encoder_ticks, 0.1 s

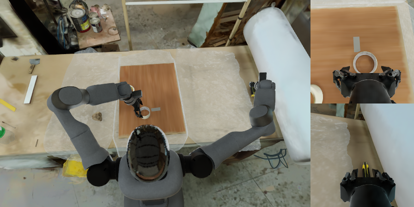R joints -130 -30 49 44 107 -22 -15, 603 -815 108, 61 -34 -72, -22 -94 26, 46. L joints 119 65 -64 -102 -83 22 34, 437 40 70, 1 -34 -94, -100 0 -1, 101. Camera -144 -11 1209, 49 -3 -87, -6 -100 0
568,1711,2603,2552,3264,1803,1877,46,3407,2787,1322,888,1101,2303,2432,101

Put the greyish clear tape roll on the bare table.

568,1711,2603,2552,3264,1803,1877,45,3445,2803,1320,898,1096,2296,2400,102
